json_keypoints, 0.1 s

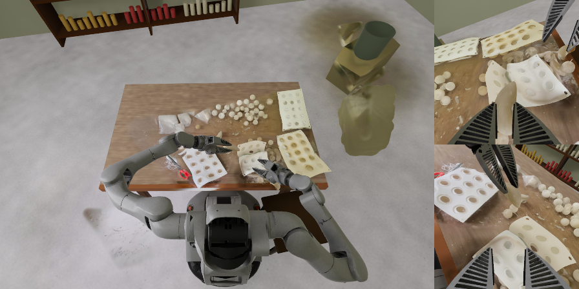R 385 -188 145, 61 48 -63, 76 -59 28, 46. L 500 -39 146, 21 -76 -62, -96 -2 -29, 24. Camera -158 20 1288, 51 1 -86, -1 -100 -2
{"right": {"points": [312.2, -246.0, 220.3, 360.2, -168.8, 135.4, 410.2, -207.3, 154.2]}, "left": {"points": [475.3, 52.2, 219.9, 478.7, -39.2, 139.1, 521.2, -38.1, 151.9]}}

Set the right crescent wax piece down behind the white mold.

{"right": {"points": [269.6, -290.3, 196.9, 318.6, -212.4, 113.0, 365.8, -258.7, 124.3]}, "left": {"points": [510.0, 35.2, 210.5, 532.4, -52.8, 130.5, 562.3, -44.6, 136.0]}}
